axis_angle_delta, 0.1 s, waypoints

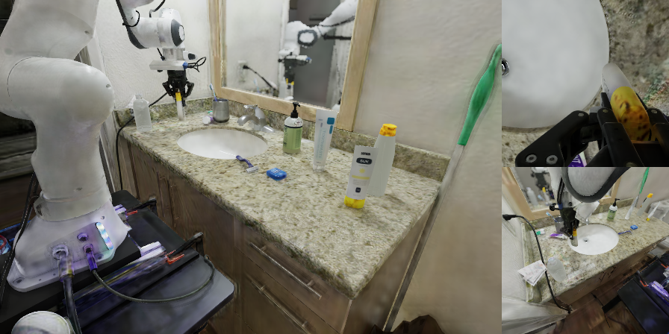R 515 419 128, 2 -2 -100, -53 85 -3, 24. Camera -85 -583 379, 65 62 -44, 70 -72 2

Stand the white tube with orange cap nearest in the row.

position: -2.5 -9.6 3.1; rotation: 0.40 0.68 0.61 2.0; gripper: 0.0
